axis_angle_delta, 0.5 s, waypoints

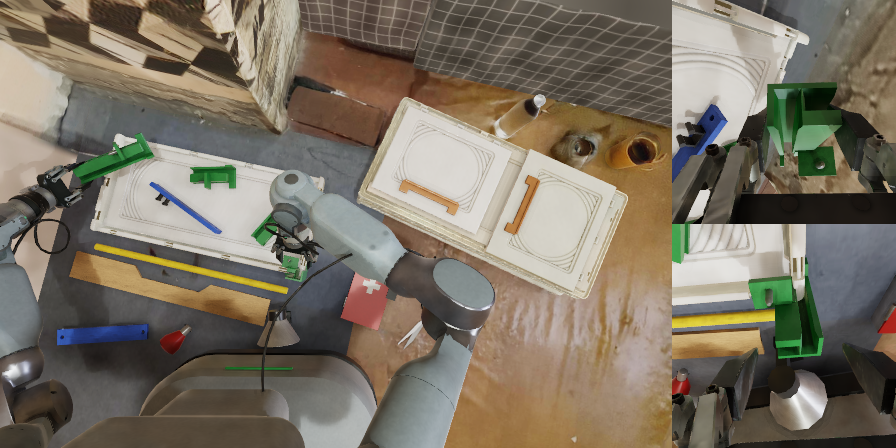R 284 -75 155, -48 10 -87, -22 -97 2, 69. L 527 469 184, 64 -21 -74, 77 22 60, 45. Camera 303 -199 1137, 9 2 -100, 0 -100 -2

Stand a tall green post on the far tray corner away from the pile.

right position: 0.0 0.0 0.0; rotation: -0.75 -0.22 -0.62 0.1; gripper: 6.9
left position: 4.3 0.1 2.7; rotation: 0.67 -0.19 -0.71 33.2; gripper: 0.0
